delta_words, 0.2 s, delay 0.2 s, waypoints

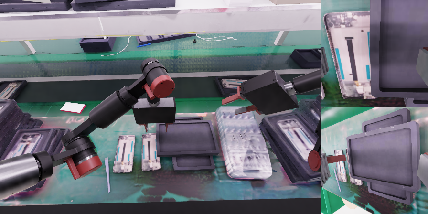R 237 413 346, -61 75 27, 76 64 -7, 70. L -34 528 333, 0 100 0, 100 0 2, 70. Base. Head 0 50. Camera 627, -3 76 65, 100 3 0

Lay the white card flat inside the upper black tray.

R right 0 tipaway 0 L right 1 up 10 away 1 tipaway 0 open 1 B500500500 E500500
